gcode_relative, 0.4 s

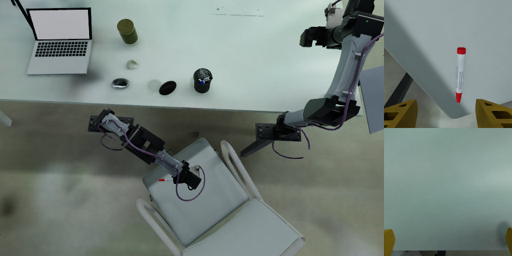R 277 -449 314, 46 1 -89, 0 -100 -1, 93. L -205 66 -145, 2 7 -100, -99 -14 -3, 47. Camera -273 -3 1028, 26 1 -97, 5 -100 0

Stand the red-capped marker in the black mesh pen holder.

T2 G91 G1 X-8.3 Y1.2 Z-14.3 A0.2 B-0.2 C-0.4 S45.8
